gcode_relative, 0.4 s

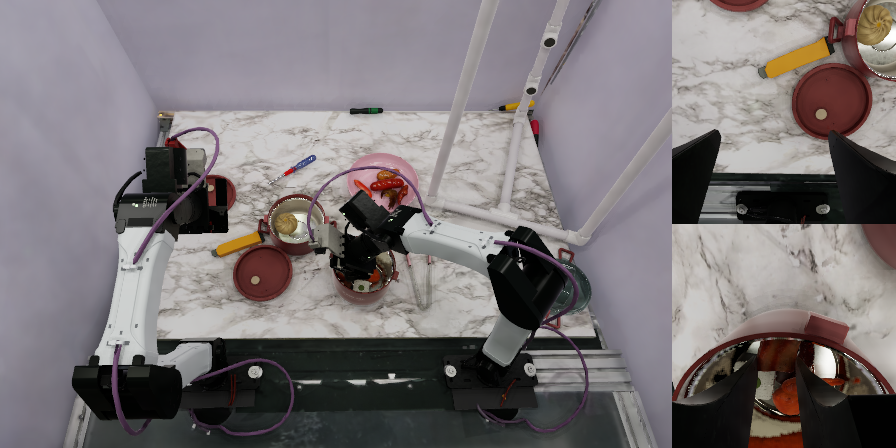R 216 3 63, -4 53 -85, 100 -4 -7, 31. L 259 310 225, 57 1 -82, 2 -100 0, 86. Camera -169 51 972, 49 -2 -87, -1 -100 1

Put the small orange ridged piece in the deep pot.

T1 G91 G1 X0.2 Y-0.2 Z0.8 A0.0 B0.0 C0.0 S46.3
